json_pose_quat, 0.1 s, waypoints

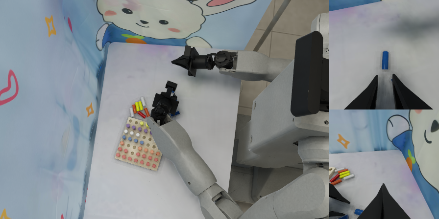R 440 -248 144, 92 0 -39, -1 -100 -2, 0. L 437 -138 43, -15 -70 -70, -98 21 0, 24. Camera 396 278 1399, 4 -25 -97, -99 -16 0
{"right": {"position": [0.440, -0.248, 0.144], "rotation": [0.004, -0.834, 0.008, -0.552], "gripper": 0.000}, "left": {"position": [0.437, -0.138, 0.043], "rotation": [0.301, 0.578, -0.718, 0.245], "gripper": 0.024}}

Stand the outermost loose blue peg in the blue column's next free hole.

{"right": {"position": [0.440, -0.248, 0.143], "rotation": [0.005, -0.833, 0.007, -0.553]}, "left": {"position": [0.433, -0.152, 0.031], "rotation": [0.301, 0.577, -0.717, 0.247], "gripper": 0.025}}
